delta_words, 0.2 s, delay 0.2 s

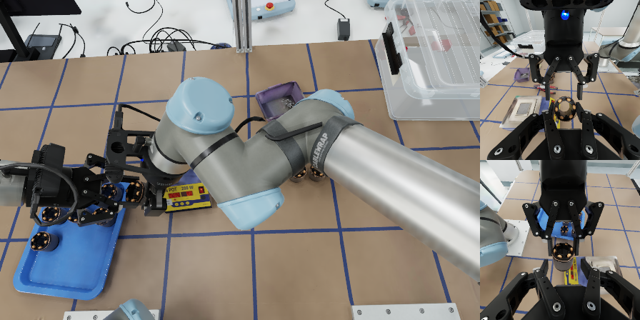R -223 529 178, -53 85 -6, -12 0 99, 72. L -252 528 172, 78 62 10, 12 0 -99, 51. Camera 793, -5 91 41, 100 6 0

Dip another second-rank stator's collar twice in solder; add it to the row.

R left 12 down 21 near 3 tipaway 0 open 1 L right 0 close 40
